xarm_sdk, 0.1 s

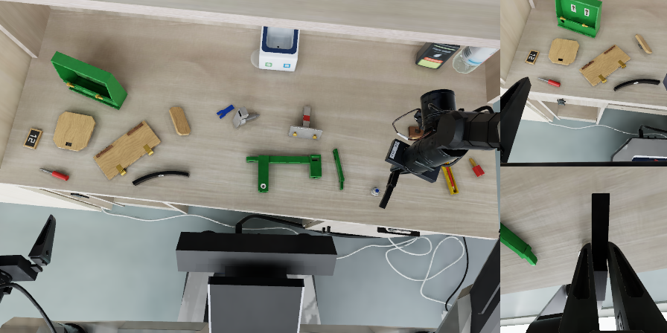R 334 -325 70, -2 8 -100, -42 -91 -6, 12. L 182 346 315, 89 4 -46, 5 -100 0, 106. Camera 152 -2 830, 23 0 -97, 2 -100 0
right.set_servo_cartesian([333.8, -324.8, 69.7, -176.6, 3.1, -24.6])
right.set_gripper_position(94)
left.set_servo_cartesian([182.2, 345.9, 315.2, -179.7, -62.9, 2.3])
left.set_gripper_position(850)

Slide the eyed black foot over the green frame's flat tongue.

right.set_servo_cartesian([341.0, -271.7, 96.2, -171.9, 8.8, -21.8])
right.set_gripper_position(0)
left.set_servo_cartesian([239.5, 345.6, 327.6, -179.7, -54.8, 2.4])
left.set_gripper_position(815)
